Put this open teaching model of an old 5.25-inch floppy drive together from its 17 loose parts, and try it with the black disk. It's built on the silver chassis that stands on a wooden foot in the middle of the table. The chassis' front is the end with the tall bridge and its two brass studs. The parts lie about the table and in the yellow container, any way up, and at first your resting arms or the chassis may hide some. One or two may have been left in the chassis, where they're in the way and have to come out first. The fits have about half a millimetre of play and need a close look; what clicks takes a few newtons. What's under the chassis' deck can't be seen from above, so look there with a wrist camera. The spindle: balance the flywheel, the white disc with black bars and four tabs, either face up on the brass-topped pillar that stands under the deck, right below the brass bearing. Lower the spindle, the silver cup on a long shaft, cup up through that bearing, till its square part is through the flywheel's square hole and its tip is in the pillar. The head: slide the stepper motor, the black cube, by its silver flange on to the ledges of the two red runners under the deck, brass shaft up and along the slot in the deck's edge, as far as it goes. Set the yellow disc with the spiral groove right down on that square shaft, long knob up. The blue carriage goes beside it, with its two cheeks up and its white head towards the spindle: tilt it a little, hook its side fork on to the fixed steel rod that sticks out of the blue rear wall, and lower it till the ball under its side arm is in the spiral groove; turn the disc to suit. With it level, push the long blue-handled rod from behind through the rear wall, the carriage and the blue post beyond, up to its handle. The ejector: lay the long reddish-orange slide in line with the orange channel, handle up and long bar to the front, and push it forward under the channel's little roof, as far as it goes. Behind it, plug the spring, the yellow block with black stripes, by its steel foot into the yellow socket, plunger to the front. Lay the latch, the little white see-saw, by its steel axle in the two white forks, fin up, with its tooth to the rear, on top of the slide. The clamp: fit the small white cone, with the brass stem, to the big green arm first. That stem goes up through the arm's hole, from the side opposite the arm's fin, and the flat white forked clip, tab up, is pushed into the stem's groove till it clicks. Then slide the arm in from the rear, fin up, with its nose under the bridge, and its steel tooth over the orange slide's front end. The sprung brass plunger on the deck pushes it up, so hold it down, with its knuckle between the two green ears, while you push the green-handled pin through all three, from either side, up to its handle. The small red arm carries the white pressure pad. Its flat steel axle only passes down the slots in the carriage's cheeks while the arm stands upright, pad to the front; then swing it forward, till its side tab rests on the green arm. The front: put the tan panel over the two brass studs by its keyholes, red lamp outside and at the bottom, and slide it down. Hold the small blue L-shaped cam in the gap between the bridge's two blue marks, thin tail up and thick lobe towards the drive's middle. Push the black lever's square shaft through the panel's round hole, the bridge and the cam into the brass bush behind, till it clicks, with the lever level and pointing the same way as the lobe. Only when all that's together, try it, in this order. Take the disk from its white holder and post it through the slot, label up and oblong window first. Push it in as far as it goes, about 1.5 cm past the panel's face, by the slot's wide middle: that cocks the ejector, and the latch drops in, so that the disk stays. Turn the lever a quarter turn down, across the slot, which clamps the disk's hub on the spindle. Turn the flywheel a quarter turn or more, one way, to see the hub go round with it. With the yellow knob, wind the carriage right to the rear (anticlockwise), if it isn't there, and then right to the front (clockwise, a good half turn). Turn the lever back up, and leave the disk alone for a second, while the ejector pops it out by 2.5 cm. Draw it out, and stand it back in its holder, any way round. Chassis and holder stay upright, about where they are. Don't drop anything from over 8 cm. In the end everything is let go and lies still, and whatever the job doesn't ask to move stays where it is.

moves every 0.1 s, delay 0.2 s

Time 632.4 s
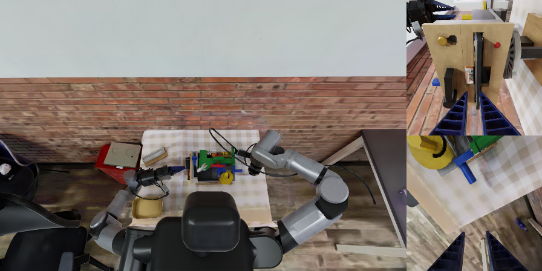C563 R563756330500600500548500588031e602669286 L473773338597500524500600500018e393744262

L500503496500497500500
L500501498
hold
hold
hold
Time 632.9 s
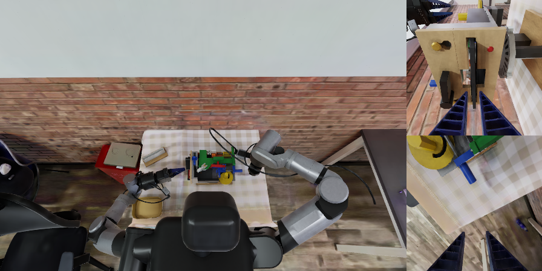C563 R563756330500600500548500588031e602669286 L473774337596500528499600500018e393745258

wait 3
L506500502
L511501503
L510500502
L507500501
L507500501
L508500501
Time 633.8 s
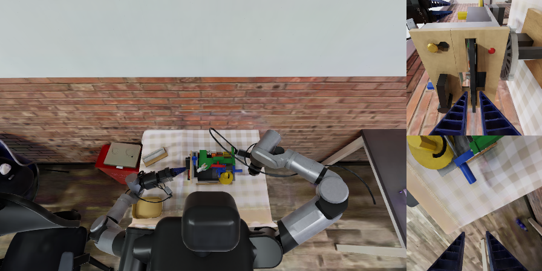C563 R563756330500600500548500588031e602669286 L476775338596500529500600500018e394745259

L508499501
L506499501
L505500501
L505500501
L504501500
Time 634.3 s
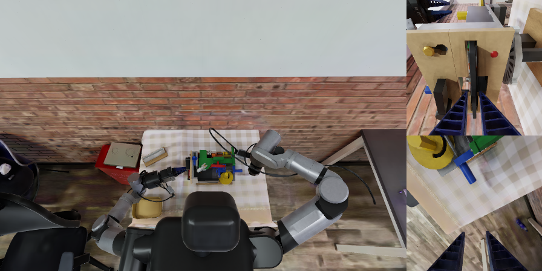C563 R563756330500600500548500588031e602669286 L478774339596500528500600500018e395746259

L504500500
L504500500500501500483
L502500500500501500483
L501500500500501500495
hold
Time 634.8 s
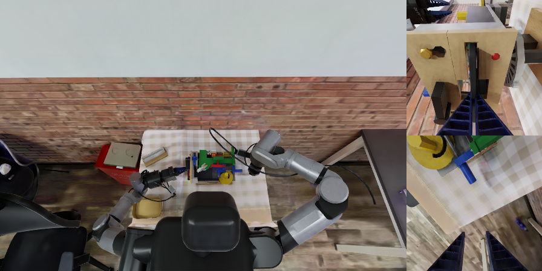C563 R563756330500600500548500588031e602669286 L480775339596500528500600500006e395746260

L501500500500500500496
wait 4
L496500500500500500505
L492500500
L483501500
L477501500
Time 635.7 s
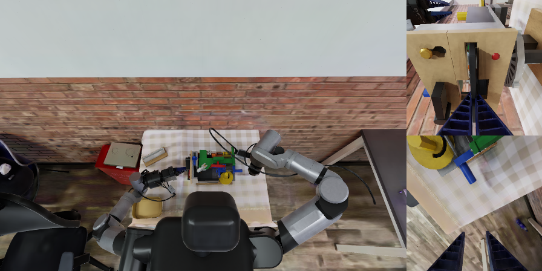C563 R563756330500600500548500588031e602669286 L479774339596500527500600500006e395746260

L475501501
L474500501
L484500501
L486501502
L484500501
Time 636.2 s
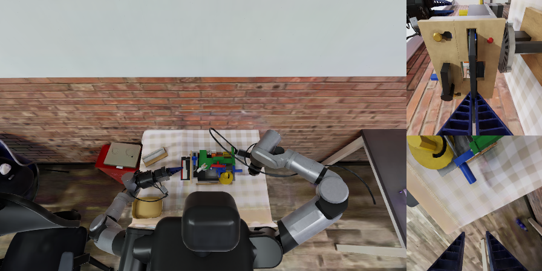C563 R563756330500600500548500588031e602669286 L469775339596500527500600500006e393744260

L483500502
L489500502
L491500502
L491500502
L491500502
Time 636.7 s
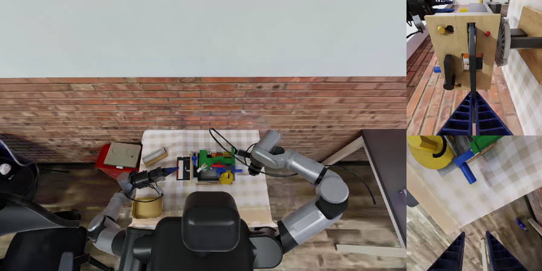C563 R563756330500600500548500588031e602669286 L464775338596500527500600500006e392743260

L491500502
L491500502
L492500502
L492499502
L494499502
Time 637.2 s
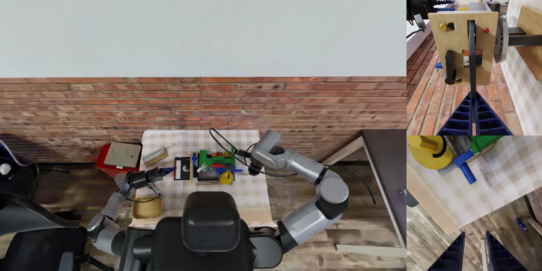C563 R563756330500600500548500588031e602669286 L460775338596500527500600500006e392743260

L496500502
L497500502
L498500502
L498500502
L498499502
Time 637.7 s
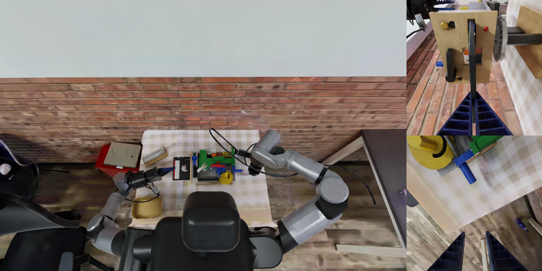C563 R563756330500600500548500588031e602669286 L459775339596500528500600500006e391742261

L498500501
L499500501
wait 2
L490500501500500500490
L480500500
L476500500
L477500500
L482500504502502504495
L487499507504505508495
L491498509507508511495
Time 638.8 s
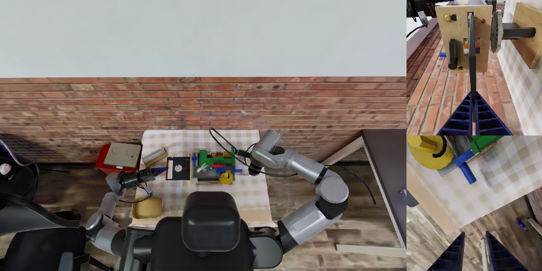C563 R563756330500600500548500588031e602669286 L448775339596502527497600501006e390739264

L491498511508509513495
L491498512508508514495
L491498512509508515495
L491498511508509514495
L491498512508510514495
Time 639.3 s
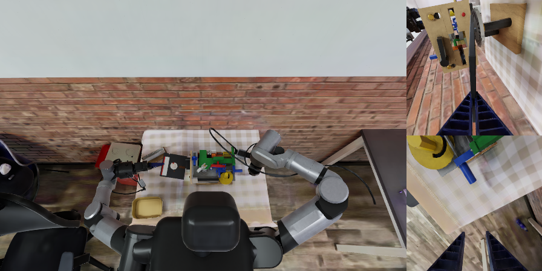C563 R563756330500600500548500588031e602669286 L442775345596524515474595517006e390732275

L490499512508509514495
L490498512508509514495
L490498512508509515495
L491497513509509515495
L490498512509509514495
